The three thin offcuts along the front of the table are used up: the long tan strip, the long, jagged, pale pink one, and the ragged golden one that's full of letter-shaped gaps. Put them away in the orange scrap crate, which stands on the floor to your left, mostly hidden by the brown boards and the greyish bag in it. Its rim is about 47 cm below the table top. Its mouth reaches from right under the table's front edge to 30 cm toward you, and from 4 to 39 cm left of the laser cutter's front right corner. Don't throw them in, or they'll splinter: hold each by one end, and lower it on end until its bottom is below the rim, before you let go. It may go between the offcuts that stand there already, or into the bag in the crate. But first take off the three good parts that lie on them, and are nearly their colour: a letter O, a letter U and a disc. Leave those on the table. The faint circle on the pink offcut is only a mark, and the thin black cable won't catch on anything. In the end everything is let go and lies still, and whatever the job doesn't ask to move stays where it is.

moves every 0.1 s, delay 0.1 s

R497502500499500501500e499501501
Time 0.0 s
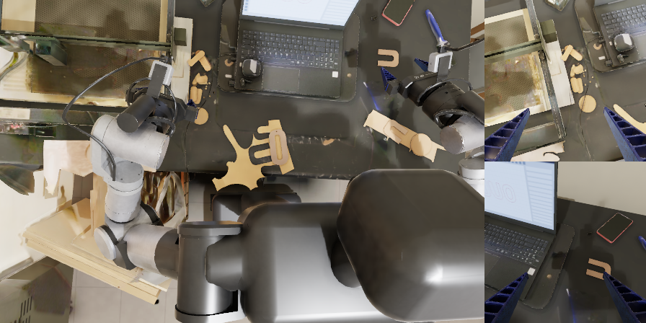C585 R633698321479559578596500527104e661669207 L475698296515583554596501471104e452676211

R487506500497500504500e498503505
R472512499495500508500e495506510
R458518497492499511500e492509515
R446522494488498514500e489511521
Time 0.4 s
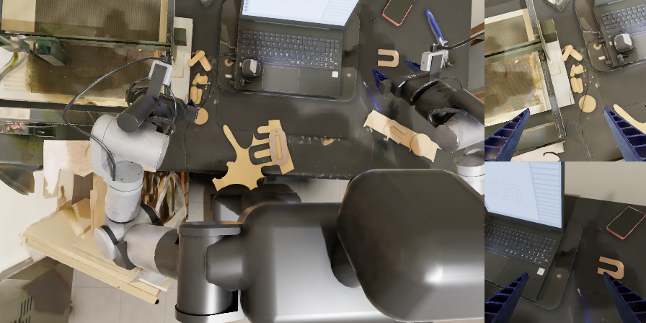C585 R623703320473562573596511526104e659671210 L475698296515583554596501471104e452676211

R434523491486498515500e486512526
R424523486484497515500e483512530
R417523479481495514500e481511534
R413521472479494512500e478509537
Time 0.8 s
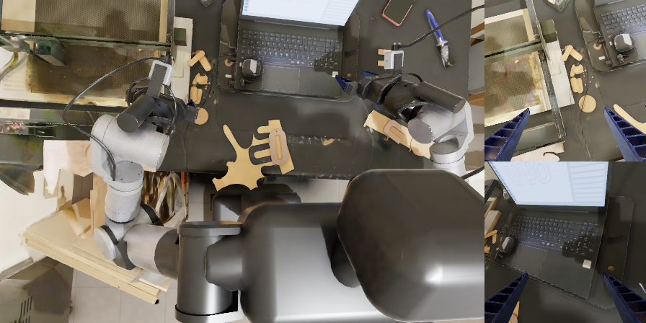C585 R593713314456570556589538523104e652675222 L475698296515583554596501471104e452676211

R414519464478494509500e476507539
R417518456477493505500e473504539
R425517449478492500500e471501540
R436516445480492496500e471497539
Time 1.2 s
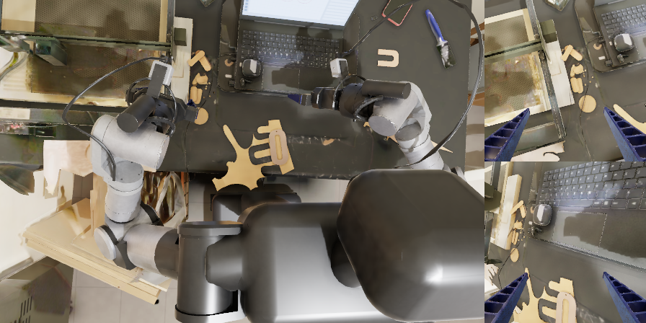C585 R560720297446580527584552514104e642677237 L475698296515583554596501471104e452676211

R450517443482493491500e470494537
R464518444484493487500e469491536
R477518449488494484500e469489533
R491519456491495482500e470487529
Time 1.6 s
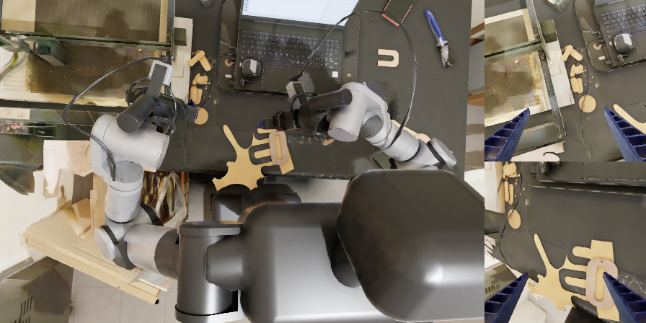C585 R544728274459591502591540509104e630674251 L475698296515583554596501471104e452676211

R501517463495496481500e472486526
R510516472498498480500e474486522
R514514479501498482500e477487518
R516512487502498484500e481488515
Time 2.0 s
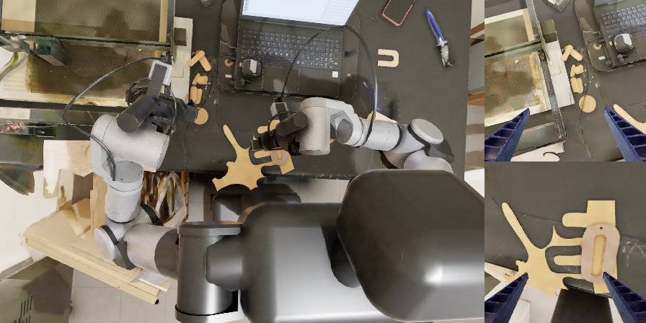C585 R546734262485599497598515510104e620669260 L475698296515583554596501471104e452676211

R515509492503499487500e484489512
R512506496503500490500e488492508
R508503498502500494500e493495505
R503501500e497498502
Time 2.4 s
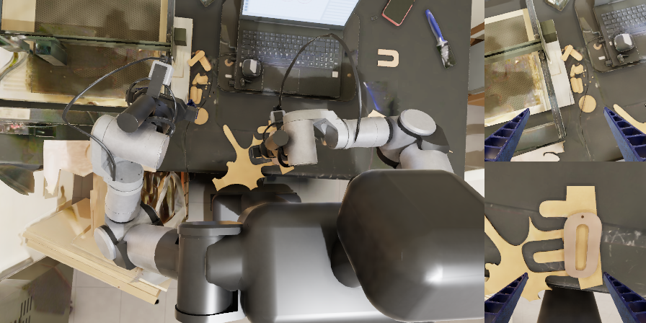C585 R551737259499600500599501510104e615666264 L475698296515583554596501471104e452676211

hold
hold
hold
hold
R501504501500499500460
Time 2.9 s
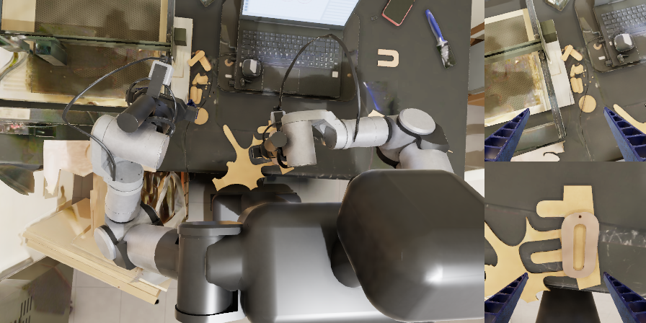C585 R551737259500600500599500510104e614666264 L475698296515583554596501471104e452676211

R501508501500499500460
R502511501500500500460
R502512500499500500460e501493505
R502512500499500500472e500492506
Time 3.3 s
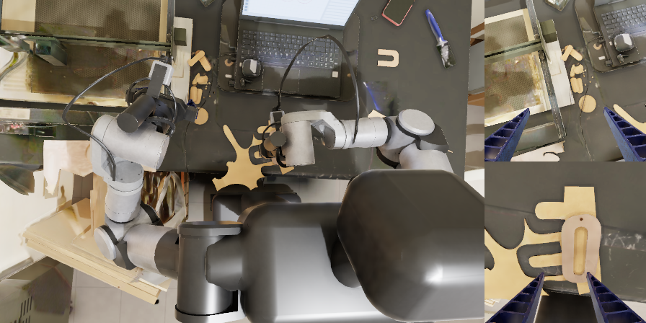C585 R551741259499600499599501511044e615666264 L475698296515583554596501471104e452676211

R503511503501500499487
R503511502
R501511501
R501509499
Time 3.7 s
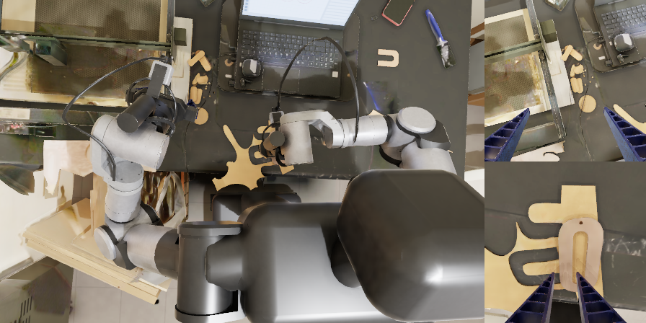C585 R552745260500600501599500511031e615665265 L475698296515583554596501471104e452676211

R501507498
R500505499
R500504499
R500503499
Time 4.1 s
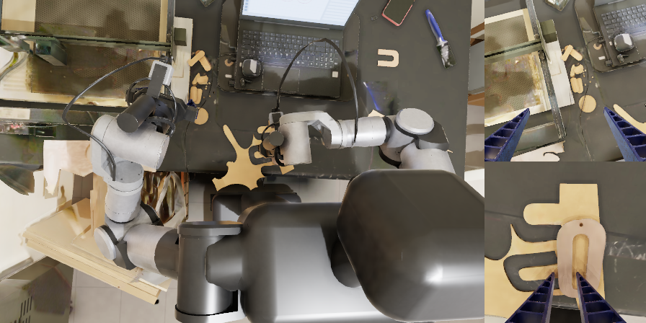C585 R552747260500600501599500511031e615665264 L475698296515583554596501471104e452676211

R500502499
R500501499500500500469
R500501499500500500469
R500501499500500500482
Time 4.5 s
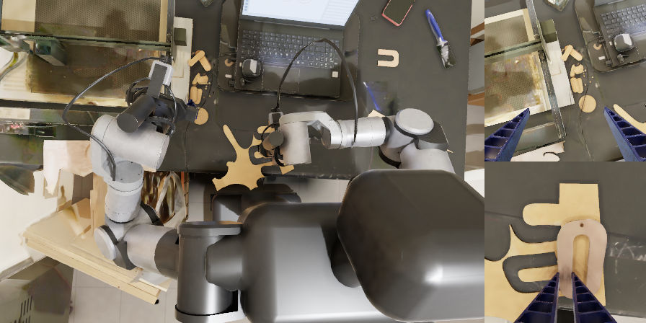C585 R552747260500600501599500511018e615665264 L475698296515583554596501471104e452676211

R500501499500500500483
R500501499500500500483
R500494499
R500488499
R499483500
R499482502e501487509
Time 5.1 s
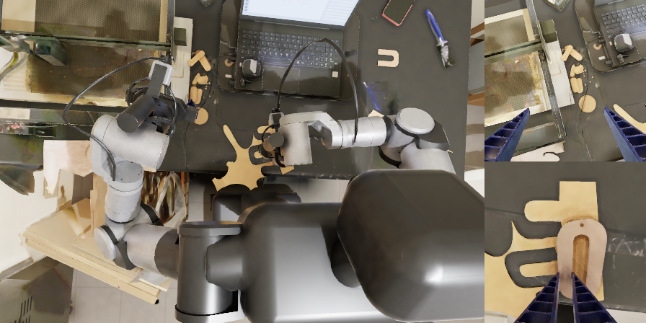C585 R552744260501600500599499511018e615664265 L475698296515583554596501471104e452676211

R499489501e501489508
R500496502
hold
hold
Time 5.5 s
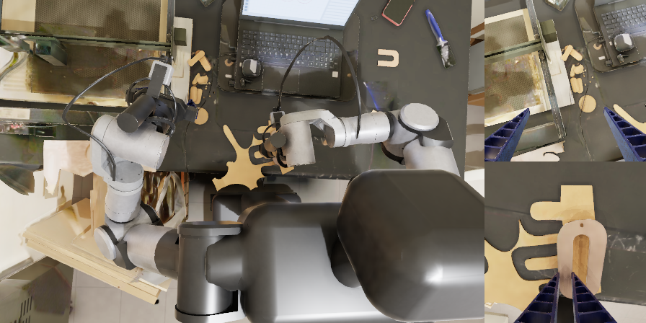C585 R552741260500600501599500511018e616662267 L475698296515583554596501471104e452676211

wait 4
R506500502499500501490e508500499
R523502507497498502490e528499496
R544505510495496503490e549497490
R559505510495495503490e562494483
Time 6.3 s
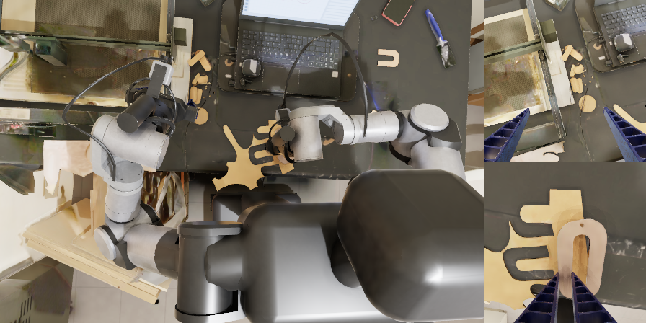C585 R562742263498600497599503515018e626660265 L475698296515583554596501471104e452676211

R563502506497494503490e563490478
R555500502498495503490e553488477
R536499499499496502490e534491483
R514499499e513496492
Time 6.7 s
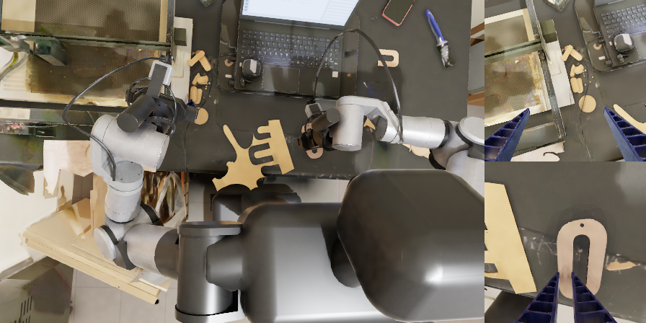C585 R584742265495600494597507523018e645657258 L475698296515583554596501471104e452676211

R502500499
hold
hold
hold
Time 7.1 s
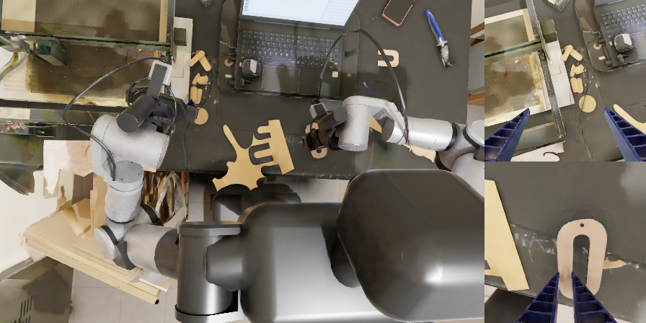C585 R584742265494600494597507523018e649655256 L475698296515583554596501471104e452676211

R509502501e506499496
R531503505502497499490e521492487
R556504508504494498490e536483476
R569502507504492497490e541477470
R566499503504492496490e535476471
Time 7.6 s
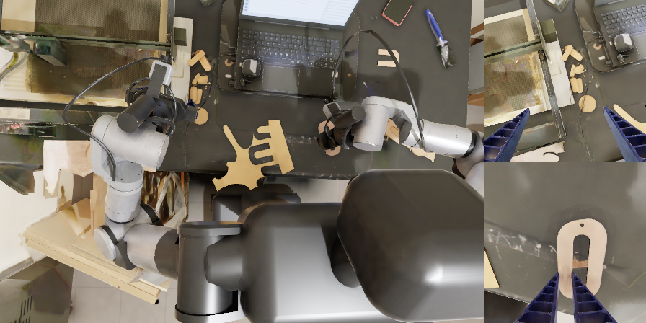C585 R604743268497600498595504532018e658651250 L475698296515583554596501471104e452676211

R545498501503495496490e522482480
R518499499e508493492
hold
hold
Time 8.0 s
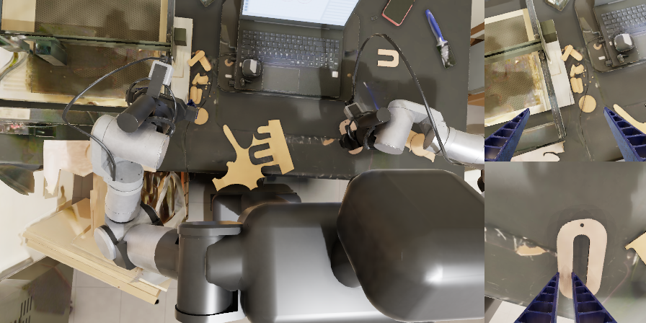C585 R615743268500600500593500536018e665646243 L475698296515583554596501471104e452676211

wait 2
R499507500
R499513500
R501513498
R502509499
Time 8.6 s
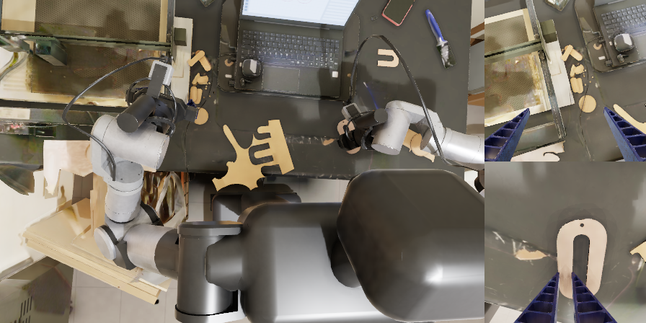C585 R615746268500600501593500536018e664647243 L475698296515583554596501471104e452676211

R501506499
R501504499
R501502499500500500514
R501501500500500500513
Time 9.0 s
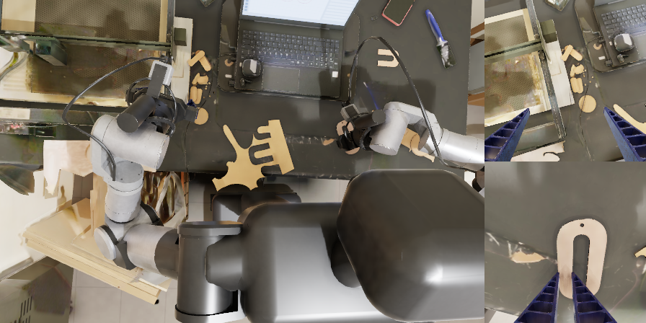C585 R615747268500600501593500536019e664648243 L475698296515583554596501471104e452676211

R501501500500500500511
hold
hold
hold
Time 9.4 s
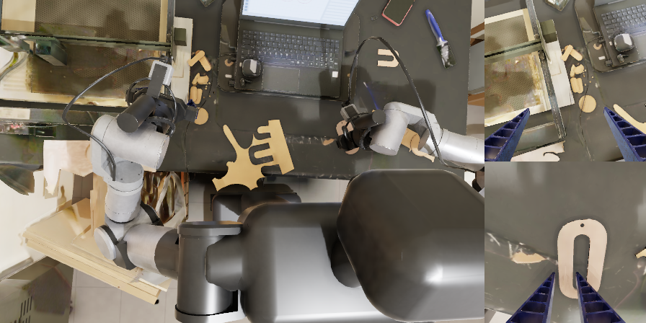C585 R615748268500600501593500536030e664647243 L475698296515583554596501471104e452676211

hold
R501492499
R501484500
R498472501
R498464502
R497464503
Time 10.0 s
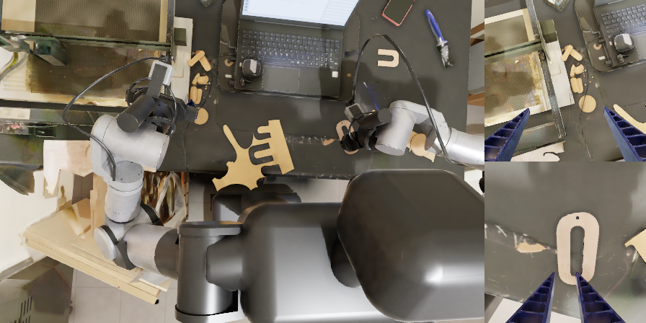C585 R615738267500600500593500536030e666643243 L475698296515583554596501471104e452676211

R498469503
R498482502
R499493502
R499499500
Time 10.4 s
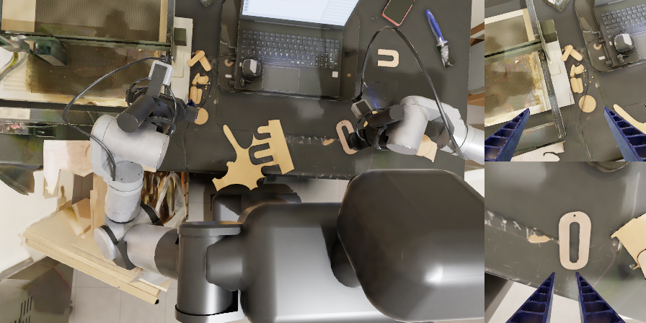C585 R615730267500600500593500536030e667638243 L475698296515583554596501471104e452676211

R499499501
R498499501
R498499501
R499499501
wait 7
R502501502499503500500e500500500
R512506507498512500500e502500496
R525513515498524500500e505500491
R540518519497533499500e507500487
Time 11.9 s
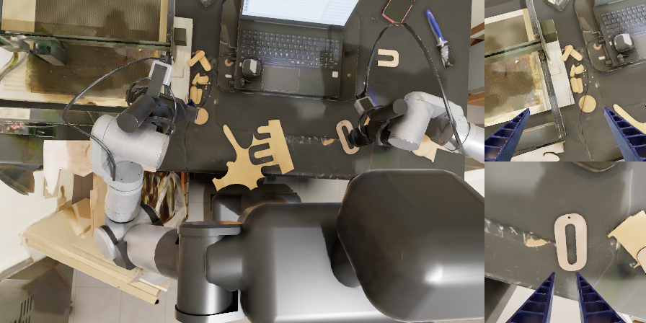C585 R619732271499600499598501520030e668638242 L475698296515583554596501471104e452676211

R551519522498539499500e508499485
R559517523499542499500e508498484
R564515520500541498500e508497484
R563512517502538498500e506497486
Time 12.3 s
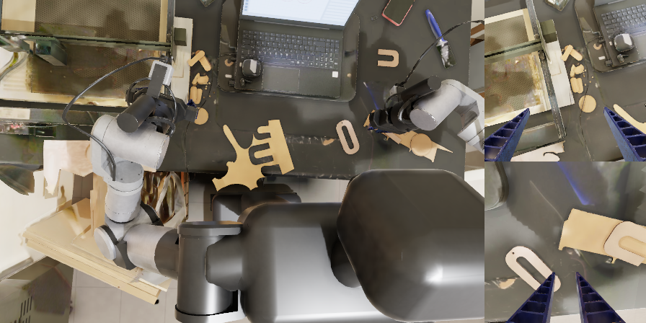C585 R641739280499600498593501463030e671637236 L475698296515583554596501471104e452676211

R553508511502530498500e505497488
R535504505501518498500e503499493
R514502501500507499500e501500497
R503501499
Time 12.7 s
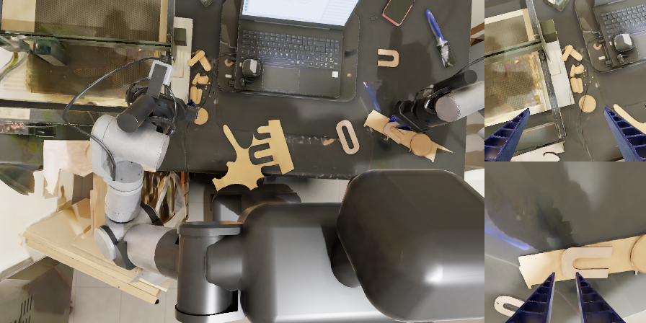C585 R656741283500600500579500439030e672637233 L475698296515583554596501471104e452676211

R501501498
R501501499
R501501499
R501501499
R500501499
R500501499
R500501498
R500501499
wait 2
R500501499
R500501499
R499510498500499500510
R497518497500498500510
R498514496500499500505
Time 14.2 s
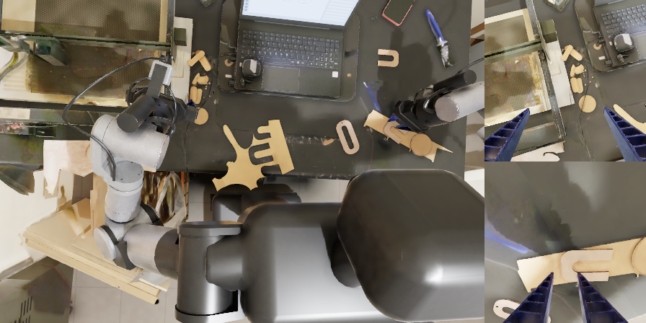C585 R655744283500600500580500440039e672638233 L475698296515583554596501471104e452676211

R501508497
R502506499
R501506498
R501504498
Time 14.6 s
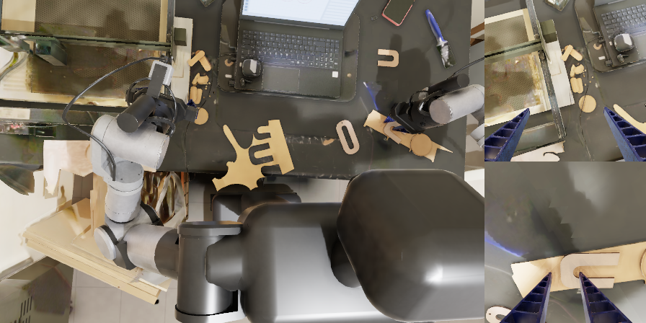C585 R655746283500600501580500440039e671640233 L475698296515583554596501471104e452676211

R501503499
R501502499
R501501499499499500461
R501501499499499500461
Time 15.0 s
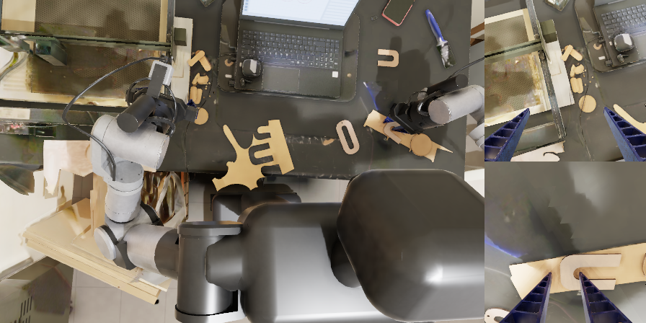C585 R655747283500600500580500440026e671640233 L475698296515583554596501471104e452676211

R500501500500500500475
R500501499500500500484
R500501499500500500484
R500501499500500500484
R500494499
R500488499
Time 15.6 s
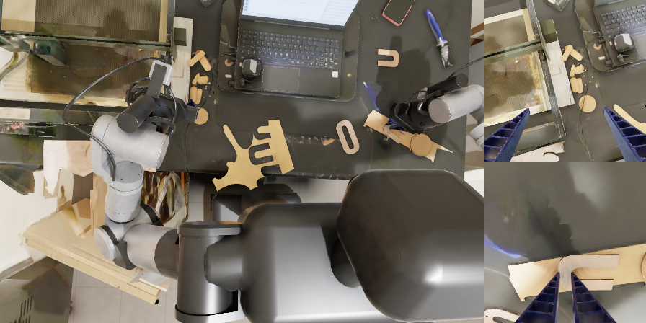C585 R655746283500600500580500440017e671640233 L475698296515583554596501471104e452676211

R500484500
R499483501
R499489502
R499496502
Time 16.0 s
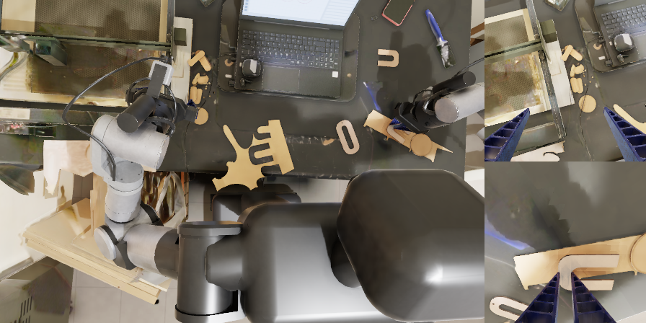C585 R655741282500600500580500440017e672637233 L475698296515583554596501471104e452676211

hold
hold
R497500495e501499497
R491504481500500499490e504498490
R484507465e506497483
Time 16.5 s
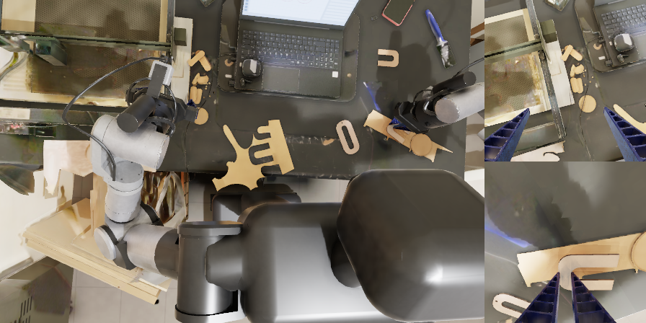C585 R654741280501600500580499440017e673636230 L475698296515583554596501471104e452676211

R474507453e507496479
R469503452e506494480
R469499457e505494483
R477497472500499502490e503496489
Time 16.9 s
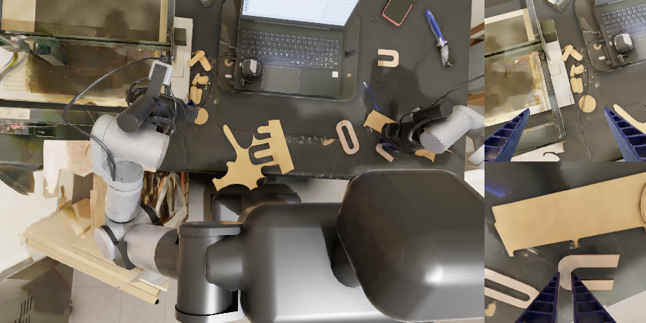C585 R643743263502600500580499439017e675634224 L475698296515583554596501471104e452676211

R490498487e501497495
R499500497
hold
hold
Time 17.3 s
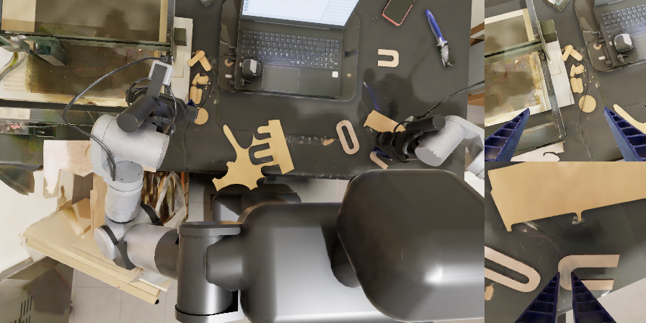C585 R640742260500600500580500440017e676634222 L475698296515583554596501471104e452676211

hold
R501507499
R501513499
R501513499
R501509499
R501505500
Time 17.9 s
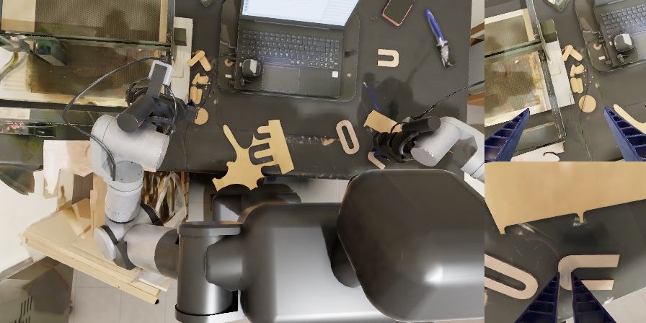C585 R640747260500600500580500440017e675637222 L475698296515583554596501471104e452676211

R501503500
R502502500500500500514
R502501500500500500514
R501500499500500499511
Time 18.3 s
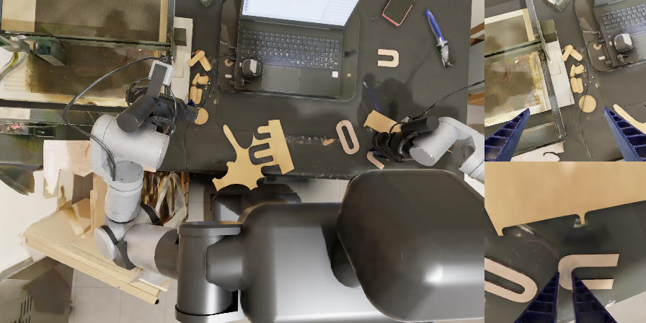C585 R640747260500600500580500440028e675637222 L475698296515583554596501471104e452676211

hold
hold
hold
hold
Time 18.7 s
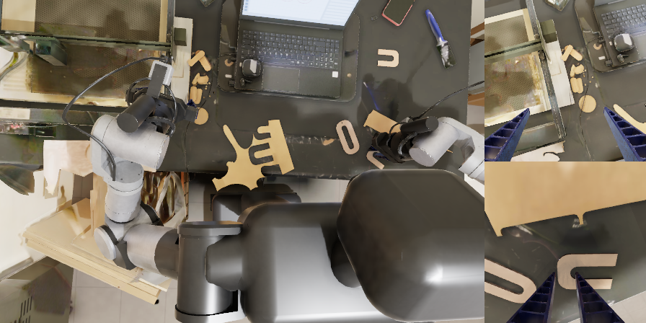C585 R640747259501600500580500440029e675637222 L475698296515583554596501471104e452676211

R500494500
R500488500
R501479501
R500472502
R500472502
